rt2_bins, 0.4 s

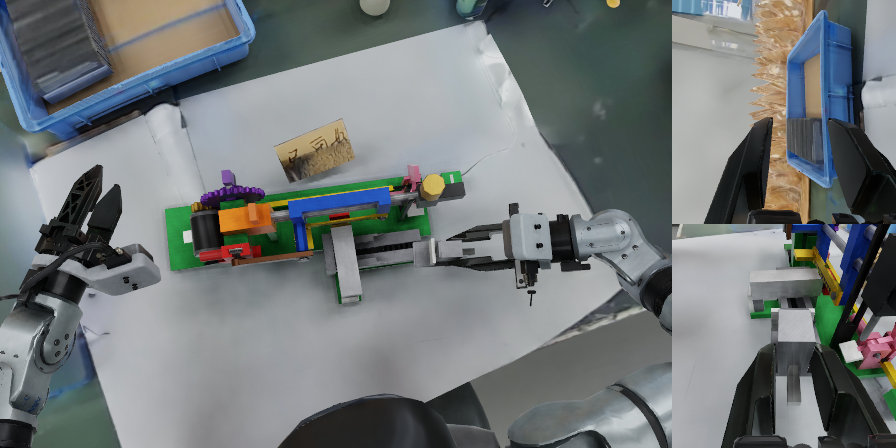R 206 -165 81, 23 91 -35, 97 -25 -1, 20. L 377 192 185, 82 -51 -26, -31 -2 -95, 36. Camera 155 4 824, 17 -5 -98, -30 -95 0

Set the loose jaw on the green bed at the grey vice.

0 132 134 124 127 129 136 255 128 128 128 128 128 128 143
